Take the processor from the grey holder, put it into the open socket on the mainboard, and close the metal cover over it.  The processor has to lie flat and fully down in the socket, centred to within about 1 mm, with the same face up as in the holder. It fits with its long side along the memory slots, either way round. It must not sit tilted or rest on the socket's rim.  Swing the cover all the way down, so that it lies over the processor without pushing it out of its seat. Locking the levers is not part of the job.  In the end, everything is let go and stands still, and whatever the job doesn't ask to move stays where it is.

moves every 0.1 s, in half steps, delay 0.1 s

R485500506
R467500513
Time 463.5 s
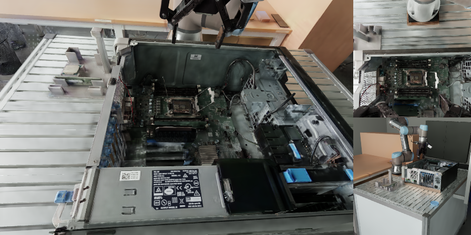C553 R513549331495600506600505505084

R425502528
R388504542
R345506559498498499469
R314508573497498498469
R292510582495496496469
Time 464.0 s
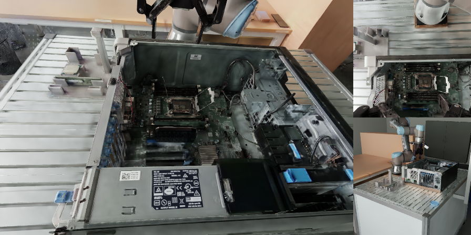C553 R500550336495600506600505505084

R281512586494494495490
R274514588494494495479
R273514590495494494493
R270518590495494494500
R269518592494494495500
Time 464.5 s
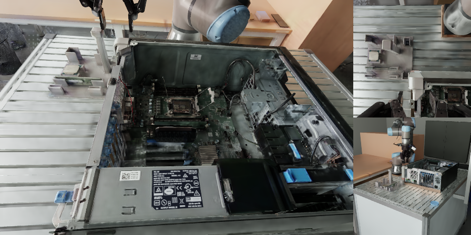C553 R467552348498600503600502508053

R274536588494494495500
R281556586495496496500
R315586574
R348610562
R393618543
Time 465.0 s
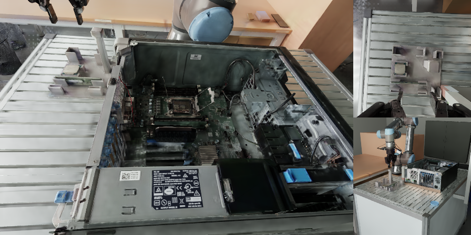C553 R435558360500600501599500510053

R429620529
R461600518
R480580510
R491554505
R496534502
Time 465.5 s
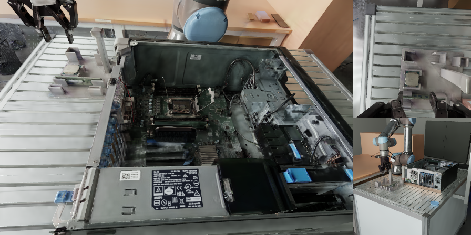C553 R424574365500600500599500510053

R499520502
R500512500
R500506500
hold
hold
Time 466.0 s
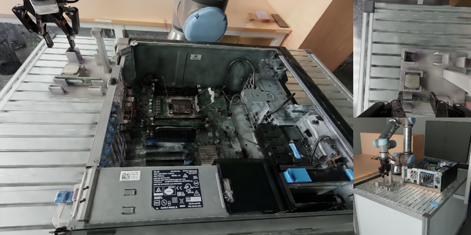C553 R423577365500600500599500510053

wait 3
R498512503
R494526505
R490554510500506500500
R487580513500510500500
R489594511500508500500
R491600508500508500500
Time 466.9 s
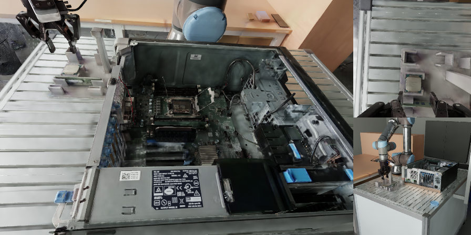C553 R422583366500600500600500509053

R495588506
R498574503
R499554502
R500536500
R500524500
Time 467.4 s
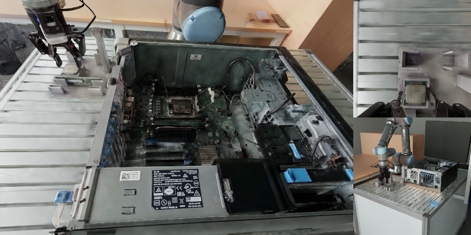C553 R421596367500600500600500506053

R500516500
R500510500
R500506500
hold
hold
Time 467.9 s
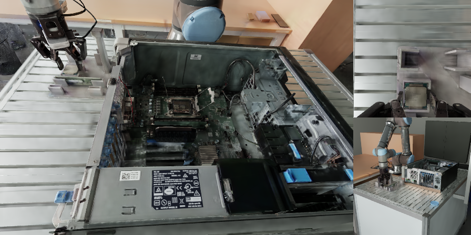C553 R422598367500600500600500506053

hold
R500500500500500500460
R500502500500500500460
R500502500500500500460
hold
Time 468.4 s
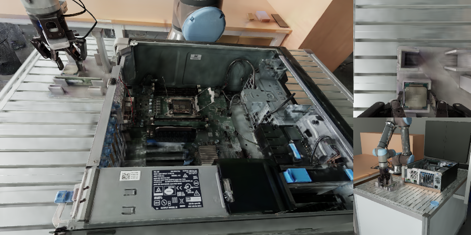C553 R422598367500600500600500506048

R500500500500500500460
R500500500500500500460
R500500500500500500460
R500500500500500500460
R500484500
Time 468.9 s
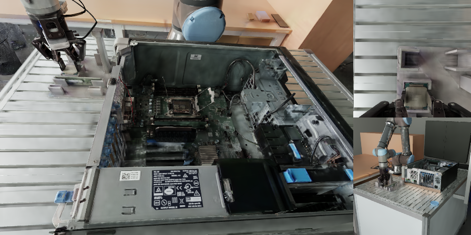C553 R421598367500600500600500506042

R500468500
R500422500
R497382500
R507338498
R518306494
R548296481500512500490
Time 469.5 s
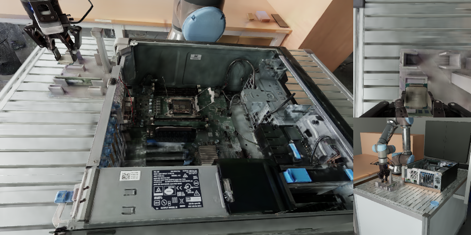C553 R422586367501600500600499506042

R576294471500524500490
R618324455499548502490
R653352444499570502490
R681396433499594502490
R700430428499612502490
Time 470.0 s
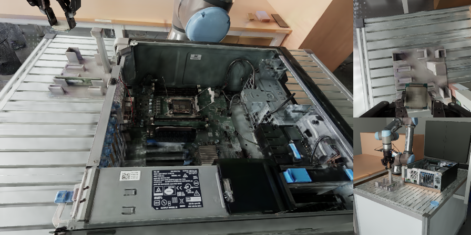C553 R434559362500600500599500488042

R707460426500624500490
R712480426500632500490
R715490426500636500490
R720496423500640500490
R729498420498638499490
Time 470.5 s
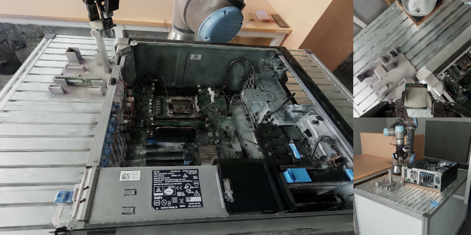C553 R463552351500600500575500434042

R740500416497636500490
R747516413497622500490
R756530412497608500490
R727580423499584502490
R697626435500560500490
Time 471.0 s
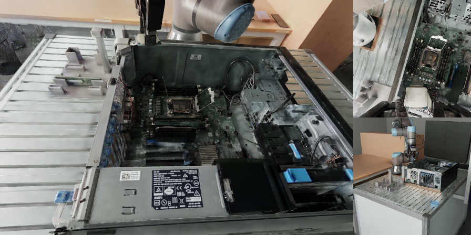C553 R491553340499600499530500404042

R646656456500540500490
R592670476500522500490
R551654489500512500490
R525634497
R513602500
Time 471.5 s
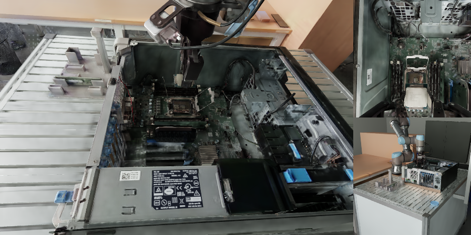C553 R511574333499600499509499400042

R506574502
R503548502
R502530501
R502516501
R500508500
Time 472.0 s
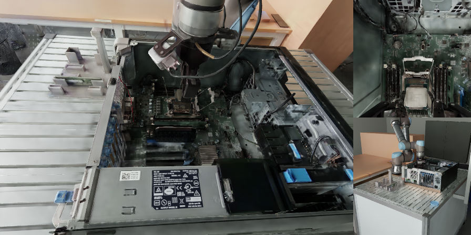C553 R512585333499600499507500400042

R500504500
hold
hold
hold
R501514498
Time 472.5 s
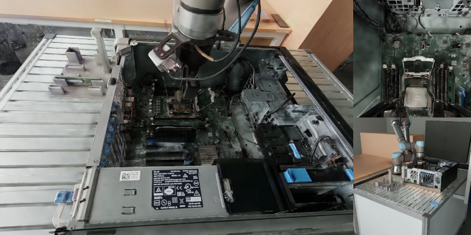C553 R512586333499600499507499400042

R500530497
R500542497
R498548496
R500540497
R500532497
R500522497
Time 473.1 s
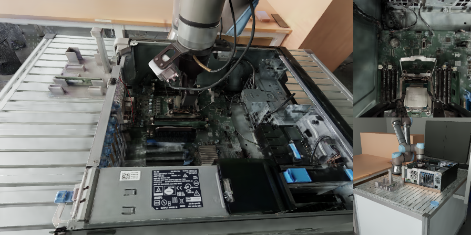C553 R512592333499600499508499400042

R498516499
R498510499
R500506500
hold
hold
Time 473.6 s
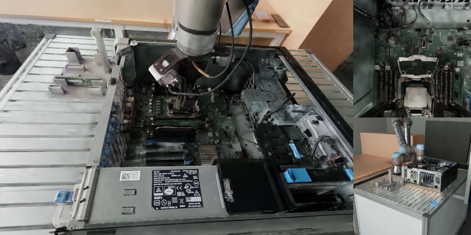C553 R512594332499600499508499400042

hold
hold
hold
R500502500
hold
R499504502
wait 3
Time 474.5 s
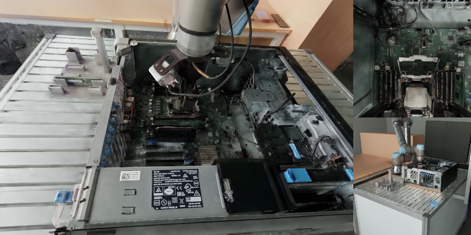C553 R512595332499600499508499400042

R500502500
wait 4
R500500500
hold
R500500503500500500514
R499500504500500500505
R499498504500500500505
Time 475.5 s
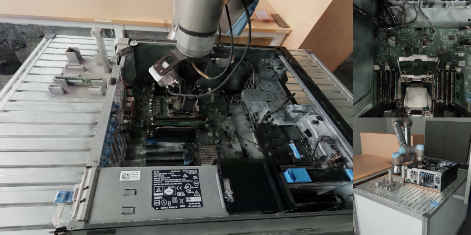C553 R512595332499600499508499400042

R499498504500500500505
R499486504500500500505
R498474499
R502450501500496500500
R503430500500492500500
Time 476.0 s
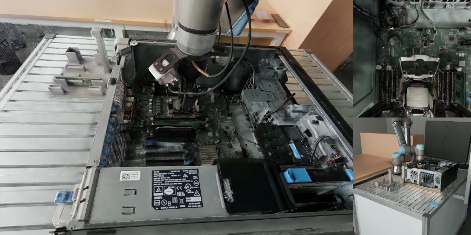C553 R512594333499600499508499400047

R513420500500470500500
R522414497500448500500
R538424499500416500500
R550436501500392500500
R560452501500376500500
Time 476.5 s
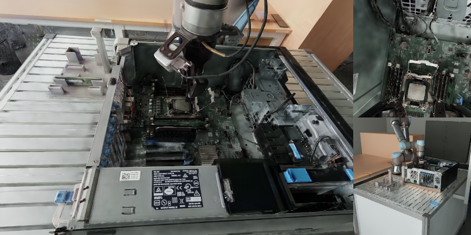C553 R514583333499600500527500404047

R567466502500366500500
R570480501500362500500
R570490501500360500500
R563504501500362500500
R554514499500366500500
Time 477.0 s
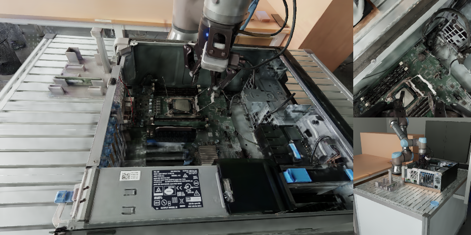C553 R524579334500600500582500443047

R541524499500382500500
R531534499500400500500
R520532500500426500500
R513528500500448500500
R506518499500468500500
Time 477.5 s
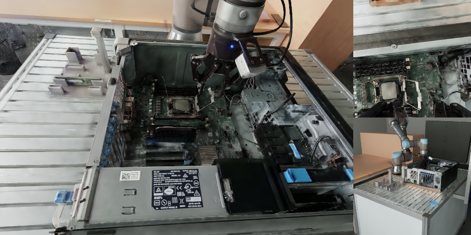C553 R530583334500600500600500498047

R503510500500482500500
R501506498500492500500
hold
hold
hold
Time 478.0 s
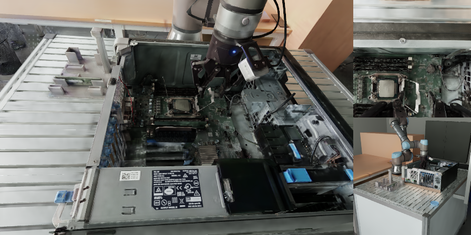C553 R530585334500600500600500508047

hold
R497492500500500500466
R493484499500500500466
R480478500498500499466
R467472497
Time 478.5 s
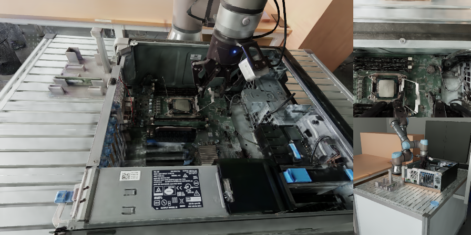C553 R530584334500600500600500509042

R454472494500500490475
R444474494501500483490
R437480494502500474500
R429486493503500470500
R432496493502502468500
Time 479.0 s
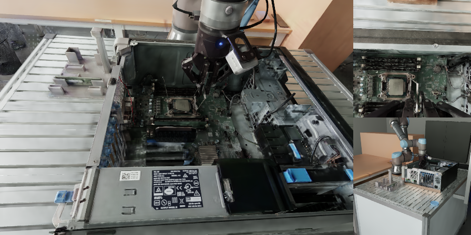C553 R523581334506600501599494509013

R435506492502502468500
R441514495501502470500
R446520494501502473500
R451524495500500480500
R455528496500500487500
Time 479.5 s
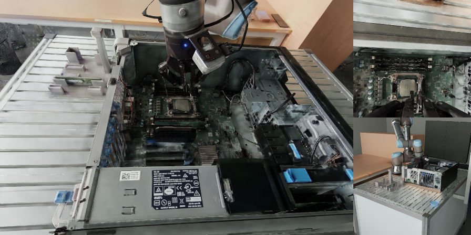C553 R514582333521598502597479509013

R461532495501500493500
R464534495
R470536497
R474536498
R478534498
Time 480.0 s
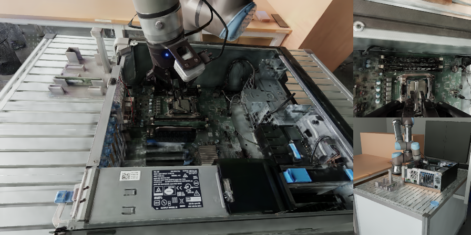C553 R508587332526597502596474509013

R480530500
R483522499
R483516499
R487510500
R490506500
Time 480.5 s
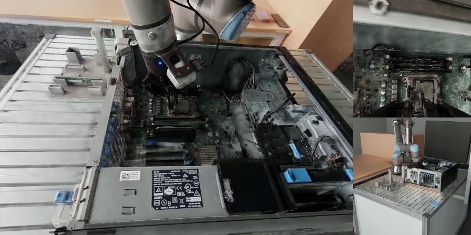C553 R506591332526597502596474509013

R494502501
R497502500
R497500500
R497484500
R497470500
R499434502499502517540
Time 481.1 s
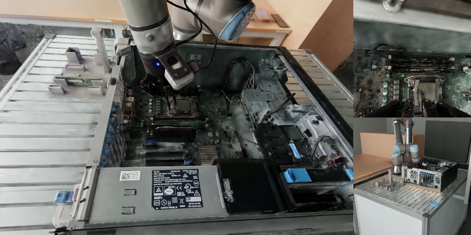C553 R505591332526597502596474509013

R500404500497500533540
R507392501496500545540
R514386501495500549540
R517404501495500539530
R517420501496500528517
